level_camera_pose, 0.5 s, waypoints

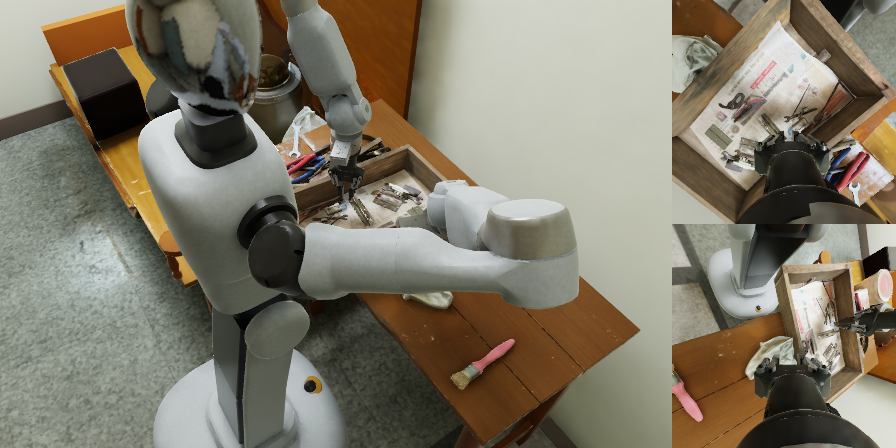R 173 998 769, -14 92 37, -21 -40 89, 39. L 29 1070 1005, 1 100 1, -97 1 24, 18. Camera 1130, 0 76 65, 100 0 0
R543750442486592537479460589039 L507768501501600501403501524018

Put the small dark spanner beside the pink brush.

R558750405494599515492485599040 L495768496501600500443500582018
